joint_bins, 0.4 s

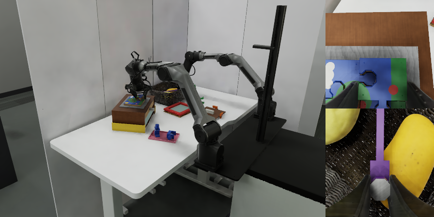R joints 1 141 -129 12 68 -47, 552 -265 84, 25 21 -95, 71 -70 3, 18. L joints -8 127 -113 -26 61 66, 513 135 141, 26 -47 -84, -88 -48 0, 45. Camera -441 1112 636, 59 -71 -38, -77 -64 1

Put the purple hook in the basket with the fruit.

128 127 129 128 127 128 10 128 128 128 128 128 128 87
